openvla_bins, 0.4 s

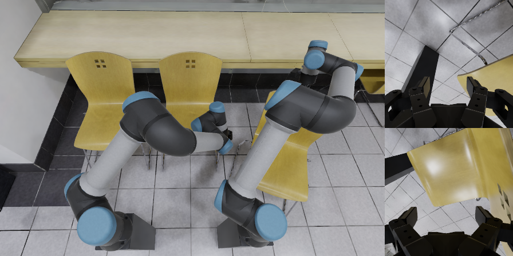R 581 -144 1101, 0 84 54, 62 -43 66, 85. L 185 117 1191, 22 77 59, 77 -51 38, 56. Camera 988, 2 -52 -86

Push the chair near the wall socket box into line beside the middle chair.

127 220 140 125 158 170 255 101 86 86 150 145 154 169
